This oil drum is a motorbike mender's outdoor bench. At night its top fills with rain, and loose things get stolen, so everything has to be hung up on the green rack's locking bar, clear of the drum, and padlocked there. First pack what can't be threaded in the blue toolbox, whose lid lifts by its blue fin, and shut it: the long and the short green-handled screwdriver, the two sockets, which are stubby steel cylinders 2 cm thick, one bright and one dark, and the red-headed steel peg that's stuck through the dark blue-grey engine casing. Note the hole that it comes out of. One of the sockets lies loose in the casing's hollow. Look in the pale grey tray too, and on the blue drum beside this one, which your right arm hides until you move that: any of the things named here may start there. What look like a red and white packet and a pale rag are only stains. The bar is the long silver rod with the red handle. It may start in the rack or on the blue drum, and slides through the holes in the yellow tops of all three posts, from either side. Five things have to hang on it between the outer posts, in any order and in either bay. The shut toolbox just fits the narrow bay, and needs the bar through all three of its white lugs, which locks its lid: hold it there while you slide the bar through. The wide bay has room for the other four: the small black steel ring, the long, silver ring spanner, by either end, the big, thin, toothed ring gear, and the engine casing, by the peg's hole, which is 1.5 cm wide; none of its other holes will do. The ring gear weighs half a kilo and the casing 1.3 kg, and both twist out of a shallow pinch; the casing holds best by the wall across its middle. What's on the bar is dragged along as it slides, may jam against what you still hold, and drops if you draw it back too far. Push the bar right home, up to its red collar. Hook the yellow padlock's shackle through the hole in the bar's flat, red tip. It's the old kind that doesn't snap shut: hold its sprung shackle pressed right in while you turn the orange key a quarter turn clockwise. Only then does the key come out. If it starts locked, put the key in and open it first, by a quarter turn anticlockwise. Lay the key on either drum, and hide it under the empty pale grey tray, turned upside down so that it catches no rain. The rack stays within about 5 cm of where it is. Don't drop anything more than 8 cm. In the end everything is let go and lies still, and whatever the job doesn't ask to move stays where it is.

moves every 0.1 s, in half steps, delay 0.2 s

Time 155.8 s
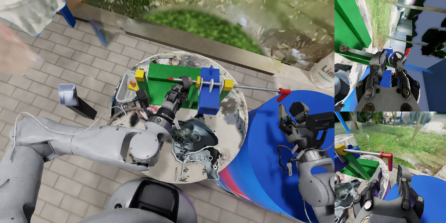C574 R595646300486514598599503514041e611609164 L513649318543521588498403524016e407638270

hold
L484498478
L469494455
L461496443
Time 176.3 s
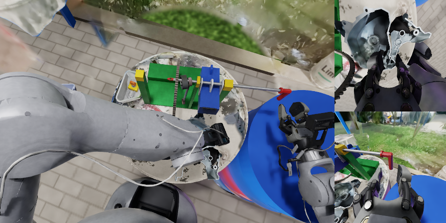C574 R595646300486514598599503514041e611609164 L526680265526597502529494404029e455561265

hold
hold
hold
hold
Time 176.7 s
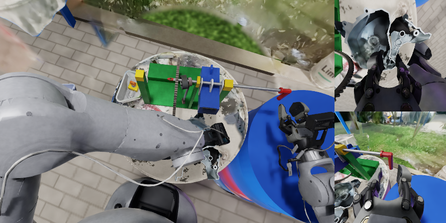C574 R595646300486514598599503514041e611609164 L526680265526597502529494404029e455561265

hold
hold
hold
hold
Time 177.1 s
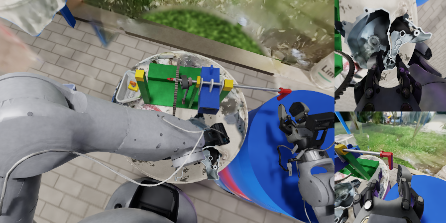C574 R595646300486514598599503514041e611609164 L526681265525597502529495404029e455561265

hold
hold
hold
hold
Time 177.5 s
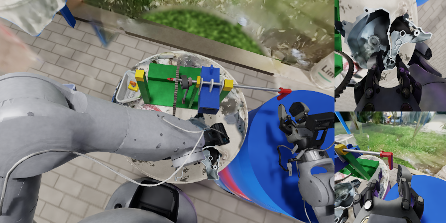C574 R595646300486514598599503514041e611609164 L526681265525597502529495404029e456561265

hold
hold
hold
hold
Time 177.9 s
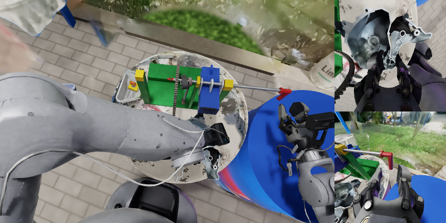C574 R595646300486514598599503514041e611609164 L526681265525597502529495404029e456561265

hold
hold
hold
hold
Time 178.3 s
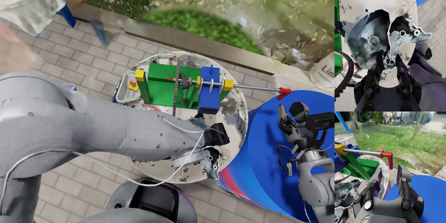C574 R595646300486514598599503514041e611609164 L526681265525597502529495404029e456561265

hold
hold
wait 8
R498502520510502499491 L502516499500502500490
R497504537516502499491 L504530499502502499490
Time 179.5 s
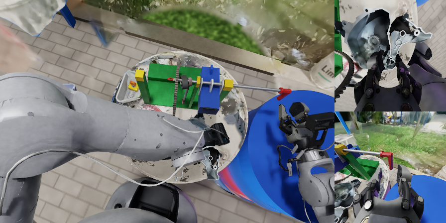C574 R595646300486514598599503514041e611610165 L526681265525597502529495404029e456562265

R494512527508500499494 L503522497500500500494
R497508522 L503518497e499524515
R498504526502500499500 L504518501e496528520
R496500527 L505520496
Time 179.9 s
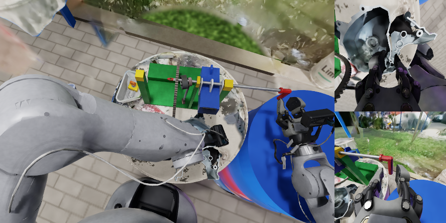C574 R594647305486507599599501514033e611614169 L526685265525597503528496404020e457565266

R498498520 L506512498
R499498511 L506512500
R501498504 L504512501
L504514501e496524514
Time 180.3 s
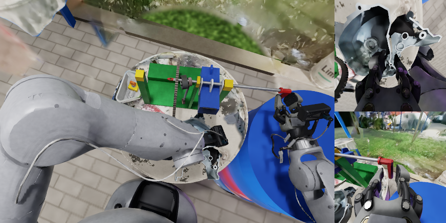C574 R594647309486506599599501514033e611616172 L527688265525597502529495404020e457569268

L504514501e493526517
L505514496
L504508499
hold
